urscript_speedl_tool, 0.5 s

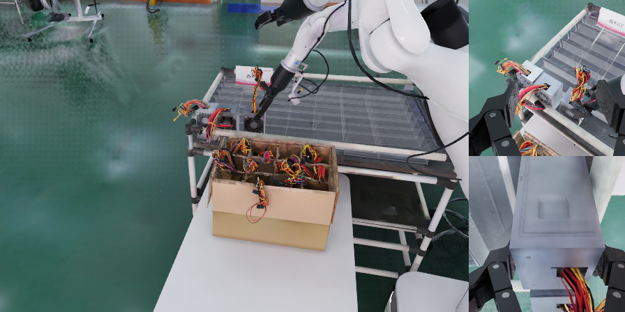R 96 755 1352, -45 89 6, -17 -2 -99, 65. L 100 328 1143, -39 51 77, 89 0 45, 70. Camera 1028, 0 58 81, 100 0 0

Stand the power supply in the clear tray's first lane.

speedl(in_tool([0.006, 0.000, 0.014, 0.00, 0.00, 0.00]), a=5) # right
rq_move(193) # right
speedl(in_tool([0.000, 0.000, 0.000, 0.00, 0.00, 0.00]), a=5) # left
rq_move(68) # left
